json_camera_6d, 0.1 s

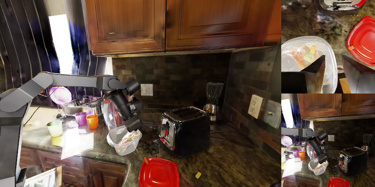R -30 158 529, 38 83 42, 39 27 -88, 26. Camera 449, -3 -96 -26
{"arm": {"position": [-0.030, 0.158, 0.529], "rotation": [0.840, -0.495, 0.223, 0.391, 0.266, -0.881], "gripper": 0.026}}

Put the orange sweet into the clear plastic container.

{"arm": {"position": [-0.021, 0.171, 0.527], "rotation": [0.902, -0.420, 0.096, 0.244, 0.315, -0.917], "gripper": 0.026}}
